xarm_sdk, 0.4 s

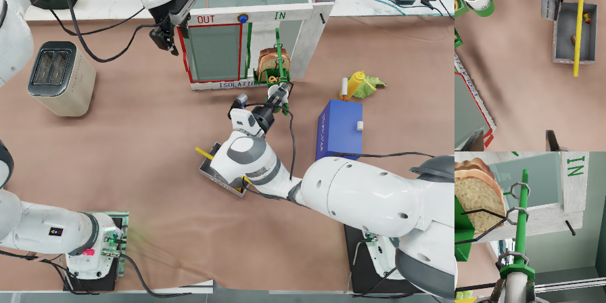R 418 -137 294, 81 -58 -8, -5 -19 98, 18. L 477 170 433, -8 -16 -98, -90 44 0, 55. Camera -50 34 1037, 33 1 -94, -1 -100 -1
right.set_servo_cartesian([418.0, -136.8, 294.0, 94.4, -10.7, 53.5])
right.set_gripper_position(185)
left.set_servo_cartesian([477.3, 170.5, 433.2, 180.0, -10.0, -115.9])
left.set_gripper_position(555)

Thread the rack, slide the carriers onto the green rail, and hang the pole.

right.set_servo_cartesian([448.0, -129.8, 310.7, 97.8, -6.3, 53.4])
right.set_gripper_position(2)
left.set_servo_cartesian([477.6, 170.2, 433.6, 180.1, -10.0, -115.9])
left.set_gripper_position(559)
